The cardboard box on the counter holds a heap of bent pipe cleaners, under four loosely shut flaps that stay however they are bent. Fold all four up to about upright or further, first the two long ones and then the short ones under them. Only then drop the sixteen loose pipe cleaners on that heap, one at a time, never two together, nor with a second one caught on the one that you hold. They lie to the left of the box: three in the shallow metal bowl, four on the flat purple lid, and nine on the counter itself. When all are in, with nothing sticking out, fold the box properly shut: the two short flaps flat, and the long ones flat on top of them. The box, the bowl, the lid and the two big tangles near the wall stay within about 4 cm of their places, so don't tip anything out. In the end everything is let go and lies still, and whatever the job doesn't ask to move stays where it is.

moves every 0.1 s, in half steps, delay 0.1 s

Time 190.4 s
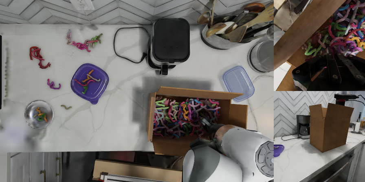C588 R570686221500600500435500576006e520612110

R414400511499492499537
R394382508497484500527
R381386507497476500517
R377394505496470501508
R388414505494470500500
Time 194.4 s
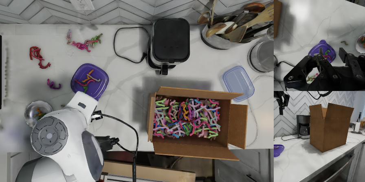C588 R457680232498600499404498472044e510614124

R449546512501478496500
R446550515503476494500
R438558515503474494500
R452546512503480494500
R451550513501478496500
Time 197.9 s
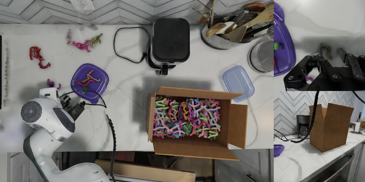C588 R418741236497600498437497422044e496630157

R501506504504502493500
R500506503503502494500
R499504504
R499502504
R500500506
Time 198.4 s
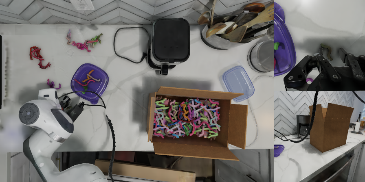C588 R418742236500600500437500422044e495630157

R499500504
hold
hold
hold
hold
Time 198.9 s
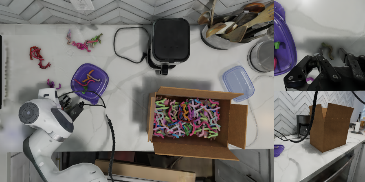C588 R418742237500600500437500423044e495631157

hold
R501500496
R501500496
R501500496500500500460
R503500497500500500460
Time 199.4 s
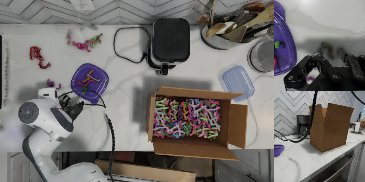C588 R418742237500600500437500423044e495631157

R501500496500500500460
R503502494499500501469
R503504494499500501479
R504504496499502501489
R504504496499502501492
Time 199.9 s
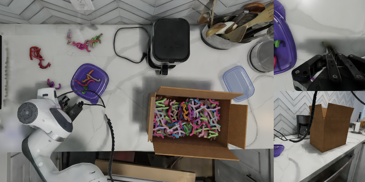C588 R417741237500600500437501422008e495631157

R504504496499502501493
R506504497499500501493
R506504497
R506504497
R506504497
R506504497
R518460496
R532416495
R554376494
R565346491
R578338487
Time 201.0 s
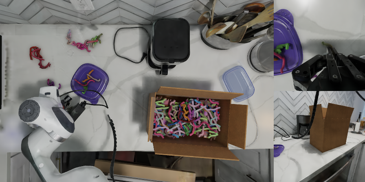C588 R422734238500600499435499424007e497628154

R583342481
R589352478
R590360479
R595366481
R597368484
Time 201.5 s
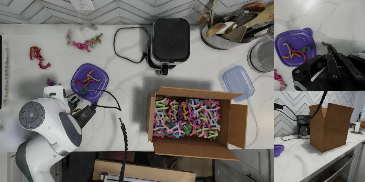C588 R438708237500600499435499424007e504619140

R600370484
R602372485504496501493
R602372485504496501493
R602374488503494503493
R603376489503494503493
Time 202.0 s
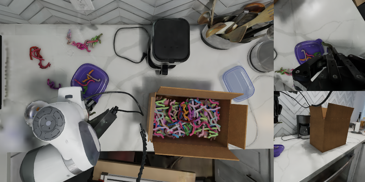C588 R459687235501600499435500424007e509615128

R603378492503494503493
R607382493503494503493
R609386495501494504493
R599400496501494504493
R589414498501494504493
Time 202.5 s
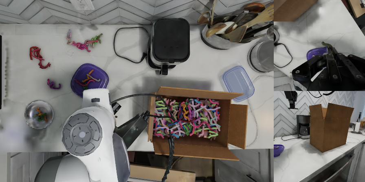C588 R481668233502600499434500425007e512613120

R578426498503492503493
R550444501503492503493
R552448501503494503493
R561450501503494503493
R576446499503494503493
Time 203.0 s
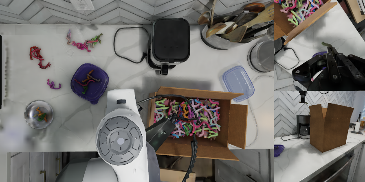C588 R496660232501600498435499424007e514613118

R561452501504494501493
R565456499504494501493
R569462498504494501493
R583464498503494500493
R565466499503494500493
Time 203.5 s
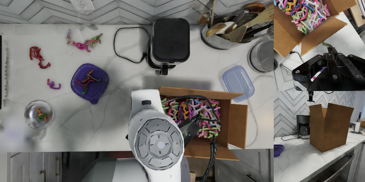C588 R510656232500600498435499424007e516613118

R569474501504494499493
R574480499504494499493
R588484499504494499493
R571484499503494497493
R572494498503494497493
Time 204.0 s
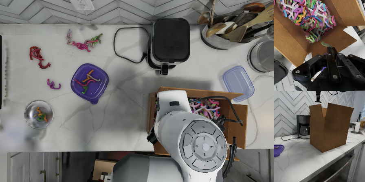C588 R524655231498600499434498425007e517613118

R575506498503494497493
R585514499504494496493
R569510504504494496493
R569516506506494494493
R572522509507492496493
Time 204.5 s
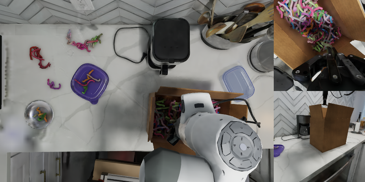C588 R537659229498600497434496425007e519613117

R582530511507492496493
R567522509507494496493
R567526509507494496493
R568530511506494494493
R578538509506494494493
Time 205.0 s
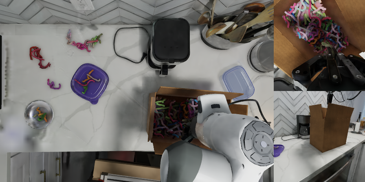C588 R549666229498600497435496424007e520613118

R562528511506494494493
R562534511507494496493
R564538512507494496493
R568544511506494494493
R558534509506494494493
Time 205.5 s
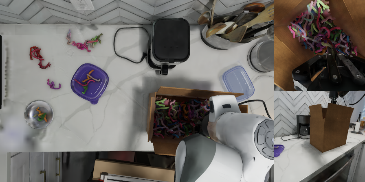C588 R560675229497600497434496425007e522613119

R551530511506494494493
R544524512506492494493
R540520511506492494493
R537516511506492494493
R533512512506494494493
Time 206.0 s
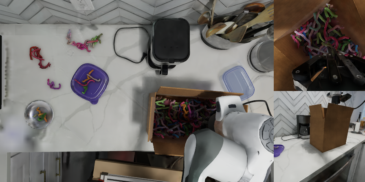C588 R568683228497600497435496424007e523613121

R530508512507494493493
R527504513507494493493
R526502514506494494493
R524502513506494494493
R526502514506494494493
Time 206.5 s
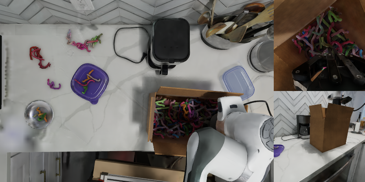C588 R571687228497600497435496424007e524613121

R523498514506494494493
R520494514506494494493
R517490514506494494493
R514488514506494494493
R514486514506492494493
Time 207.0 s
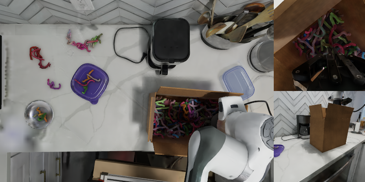C588 R572689228498600497435496424007e524613122

R511488511506494494493
R507488507504496496493
R504490504
R501492501
R499494501
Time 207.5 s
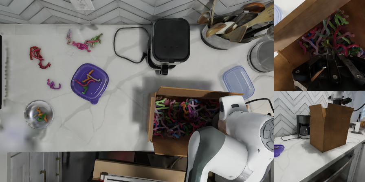C588 R574688229500600500437500423007e524613122

R497496500
hold
hold
hold
hold
R469464509499500501540
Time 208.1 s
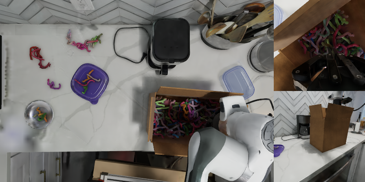C588 R574687229500600500437501422007e524613122

R439428516499500501540
R408398525499502501540
R391386531499508501532
R381390535499512501522
R380400536497514503512
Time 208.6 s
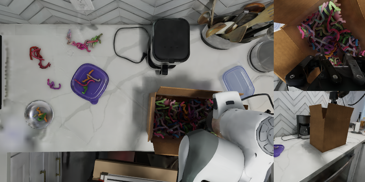C588 R562673233501600501438502421042e522613121

R390422535496514504500
R401440535496512504500
R410456538496512504500
R432474532494512506500
R430480532494512506500
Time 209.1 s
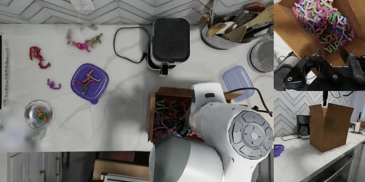C588 R544658238502600502435503424049e520613123

R422482530494512506500
R408480533494512506500
R422484528494510506500
R420488528496510504500
R417494528496510504500
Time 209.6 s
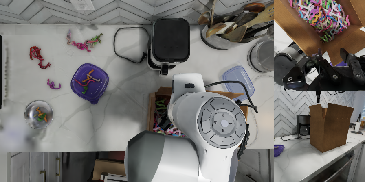C588 R532654243502600502433503426049e519614127

R407496529494510506500
R421500523494510506500
R420506525494510506500
R415512523496510504500
R405516525496512504500
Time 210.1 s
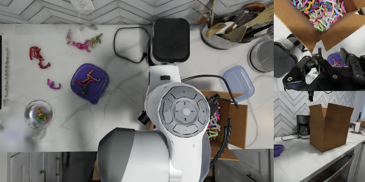C588 R517653247502600502431503428049e517615132

R421514520496510504500
R421518520496510504500
R421524523496510504500
R410530526499512504500
R425526525499510504500
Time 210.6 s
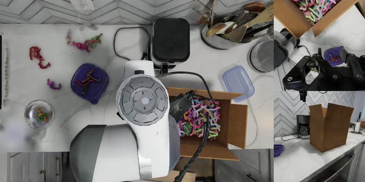C588 R502656250502600501429502430049e515616135

R422530525499510504500
R422534525499510504500
R413540526500512503500
R427534523500510503500
R427538520499510501500
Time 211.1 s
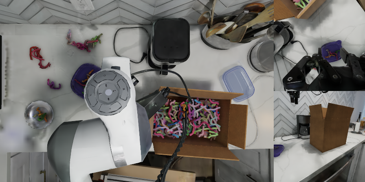C588 R490661252501600501427501431049e513617138

R427542520499510501500
R420548522499512501500
R435542520500510500500
R434546519500510500500
R431548519500510500500
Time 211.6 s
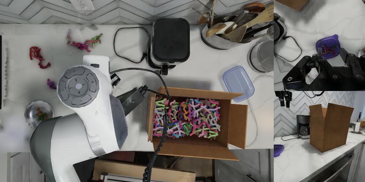C588 R476668254500600500426500433049e511619142

R422554519499512499500
R438546515499510499500
R435548515499510499500
R432550518500510500500
R422554519500512500500
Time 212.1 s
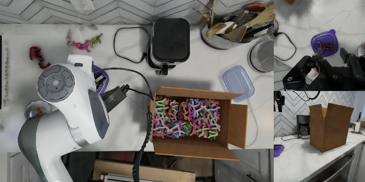C588 R464676256500600500424500435049e508621146

R436546516500510500500
R434548516500510500500
R431550519500512500500
R422554519500512500500
R435546518500510500500
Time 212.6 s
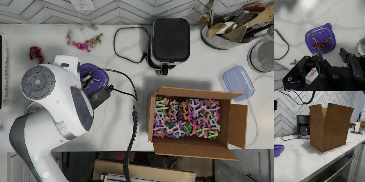C588 R451685258500600500422500437049e504624150

R432548518500510500500
R431550519499510501500
R421556520499512501500
R435546518497510500500
R431550519499510499500
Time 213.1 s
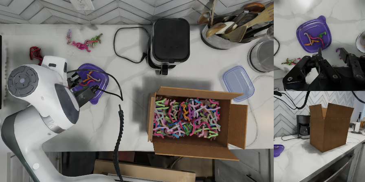C588 R440692259500600500421500439049e500627155

R427550520500512500500
R418556520500512500500
R434546519500510500500
R432550520499510501500
R428552522499512501500
